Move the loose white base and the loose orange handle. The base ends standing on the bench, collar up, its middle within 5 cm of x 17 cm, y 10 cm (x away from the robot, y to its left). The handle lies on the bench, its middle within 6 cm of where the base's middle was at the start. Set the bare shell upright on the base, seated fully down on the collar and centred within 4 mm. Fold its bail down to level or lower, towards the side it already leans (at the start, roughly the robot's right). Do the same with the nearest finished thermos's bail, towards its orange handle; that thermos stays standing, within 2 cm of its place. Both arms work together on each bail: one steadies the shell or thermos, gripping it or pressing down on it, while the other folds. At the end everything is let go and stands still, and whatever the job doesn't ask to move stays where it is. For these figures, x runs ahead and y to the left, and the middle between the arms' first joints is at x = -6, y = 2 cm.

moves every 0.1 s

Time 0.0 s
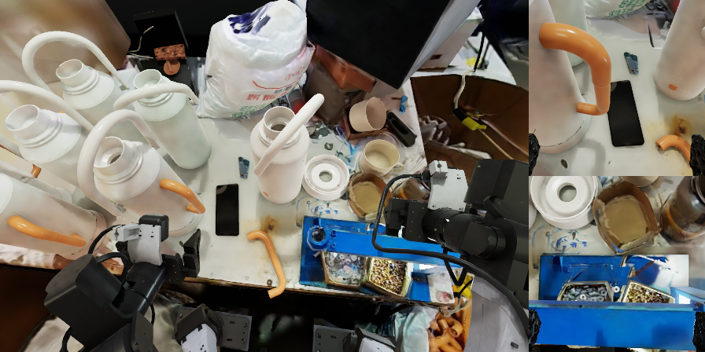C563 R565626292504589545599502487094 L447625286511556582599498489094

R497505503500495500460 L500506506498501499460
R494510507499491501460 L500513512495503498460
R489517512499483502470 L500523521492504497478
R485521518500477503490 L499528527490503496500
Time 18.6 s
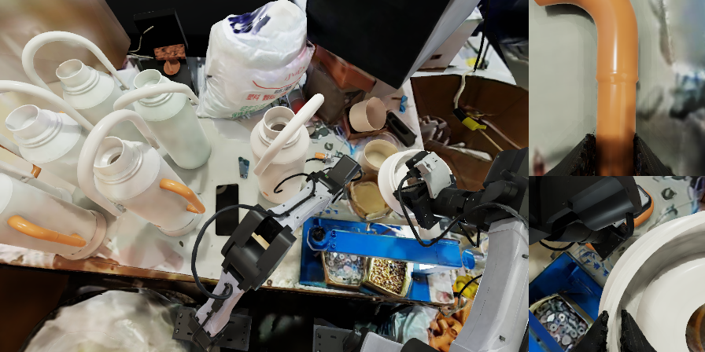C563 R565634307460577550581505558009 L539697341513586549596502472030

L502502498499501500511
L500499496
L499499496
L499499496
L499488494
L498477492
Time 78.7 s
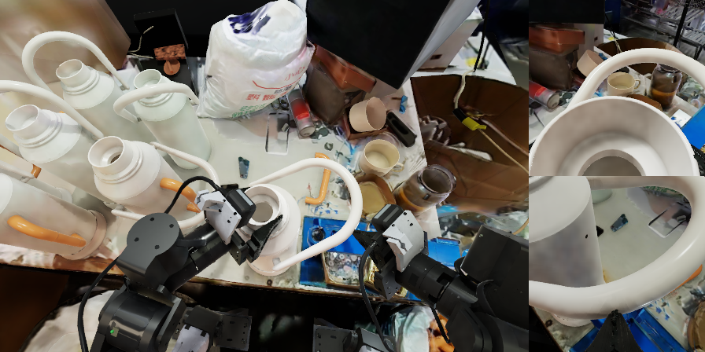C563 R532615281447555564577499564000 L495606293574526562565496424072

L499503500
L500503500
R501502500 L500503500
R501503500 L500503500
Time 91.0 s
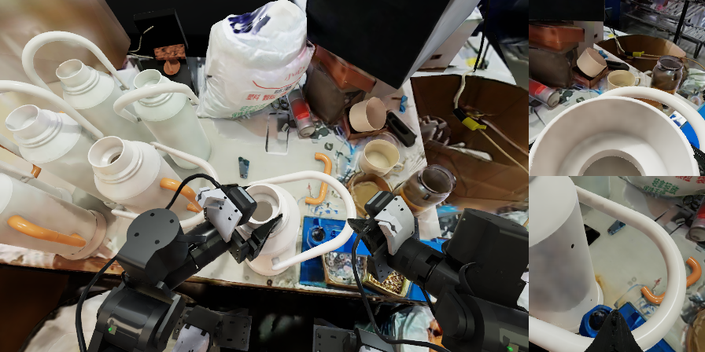C563 R531616286446555564576500564000 L495606293574528561565496424072

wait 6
L500500502
L500500502
L500501502
L500502502
L501503502
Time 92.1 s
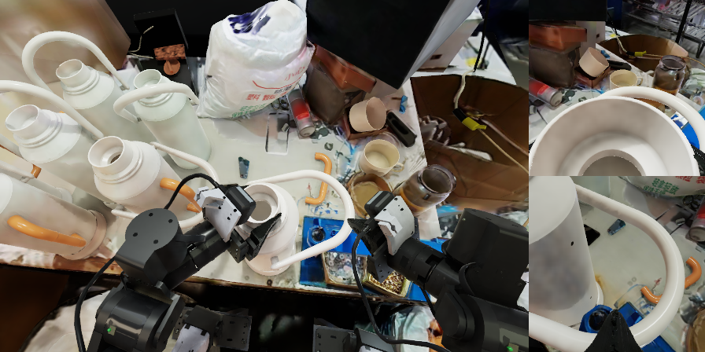C563 R531616286446555564576500564000 L495606293573528562565497424072

L501504501
L501506501
L501506501
L501506501
L501506501
L501506501
L501506501
L501504501
L501504501
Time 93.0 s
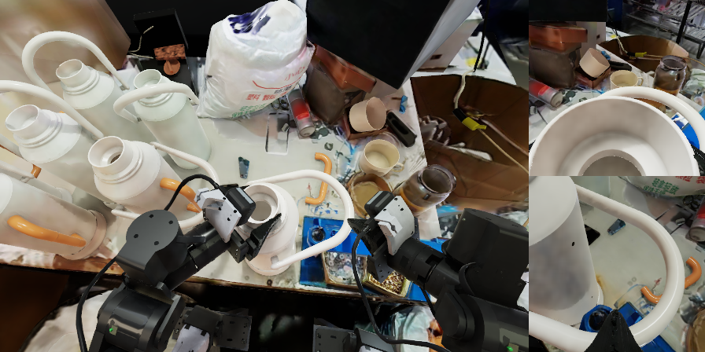C563 R531616286446555564576500564000 L494606293573527562565497424072

L502504501
L501504501
L501503500
L501503500
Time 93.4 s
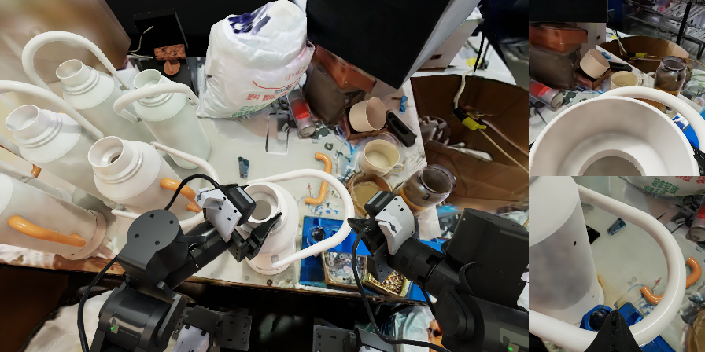C563 R531616286446555564576500564000 L495606294573527563565498424072

L501503500
L501503500
L501503500
L501503500
L501503500
L501503500
L501503500
L501503500
R500500500500500500525 L501503500498500500523
R500500500500500500525 L500502500498500500523
R500500500500500500516 L500502500499499500521
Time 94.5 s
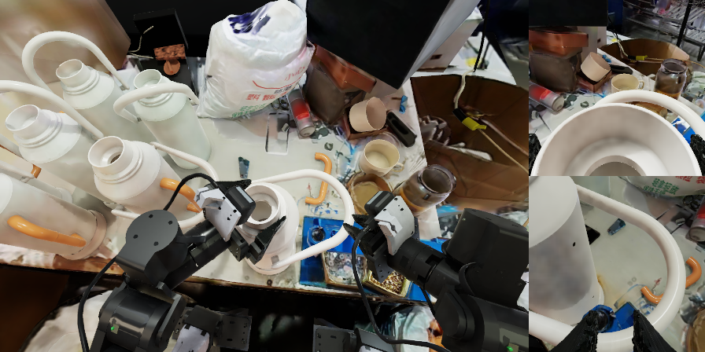C563 R531616286446555564576500564024 L495605294573525563565499424093

L499505499
L499506498497500501500
L499507499496499501500
L499507499496499501500
L499507499497499501500
L499507499497499501500
L497497498497499501500
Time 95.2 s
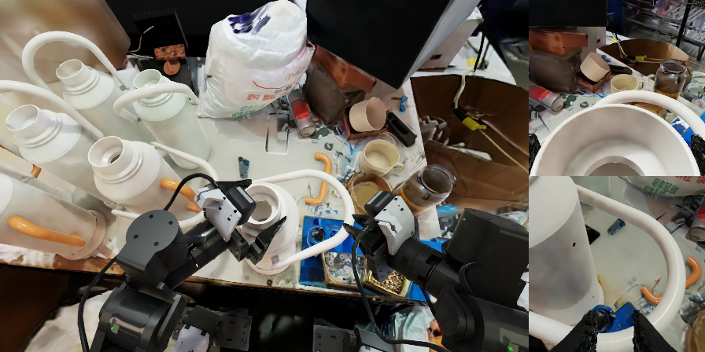C563 R531616286446555564576500564024 L495605294574525563565499424093

L495486497497499501500
L494475496
L494469495
L494476496
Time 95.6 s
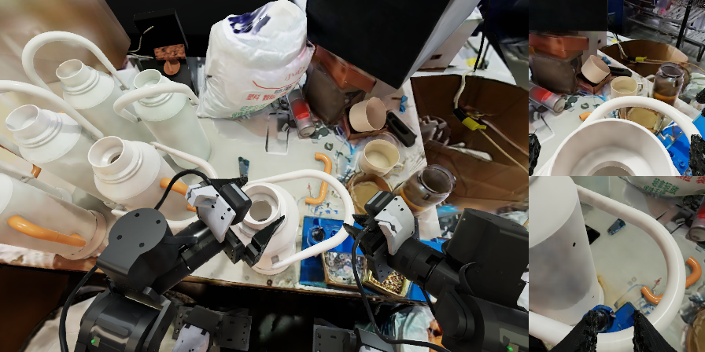C563 R531616286446555564576500564024 L494599292573526563566498425093

L496487497
L497488496
L498488496
L498484496
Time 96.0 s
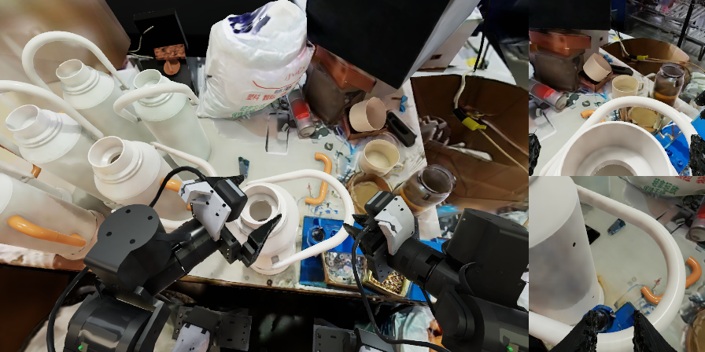C563 R531616286446555564576500564024 L493597292572528563567497426093

L498483495
L498484495
L498485496
L499487496
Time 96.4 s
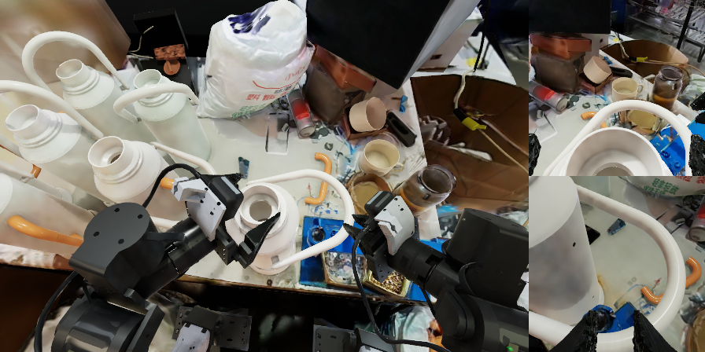C563 R531616286446555564576500564024 L492594292572528564567496426093

L500490497
L500492497
L500492497
L500492497502502499500
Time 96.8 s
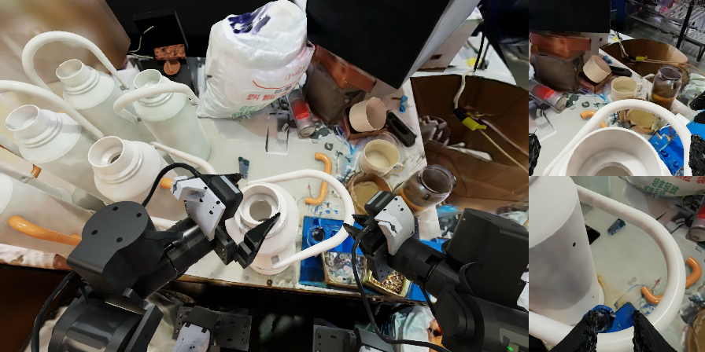C563 R531616286446555564576500564024 L492593291572528563567496426093

L500491498503502499500
L500493498503502500500
L501494498
L501497499
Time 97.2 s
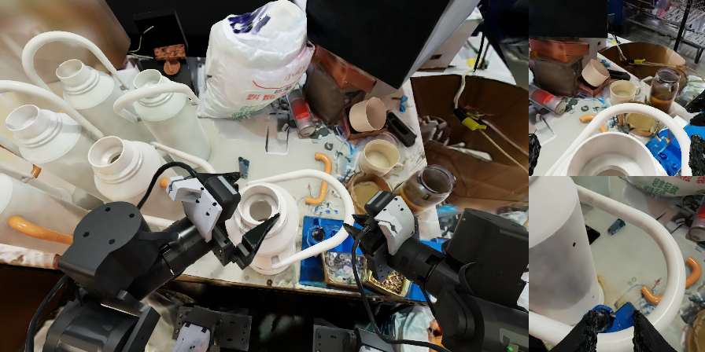C563 R531616286446555564576500564024 L492591291573526563566497425093

hold
hold
hold
hold
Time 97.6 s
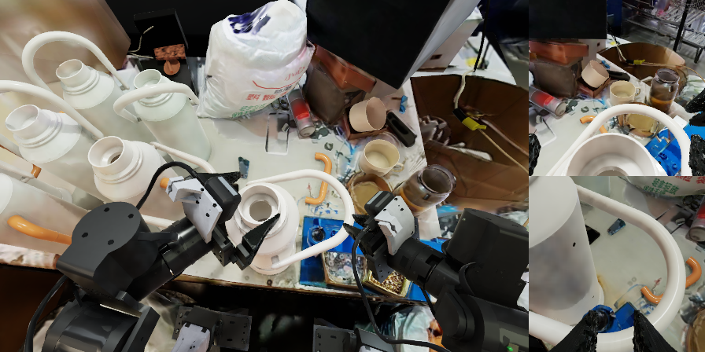C563 R531616286446555564576500564024 L492591291574526562565498424093

hold
hold
hold
hold
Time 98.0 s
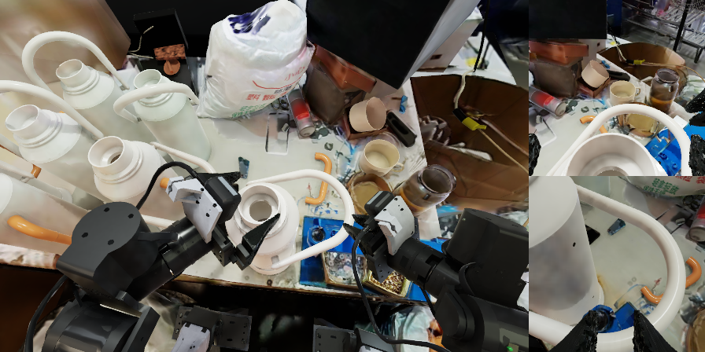C563 R531616286446555564576500564024 L492591291574526562565498424093

hold
hold
hold
hold
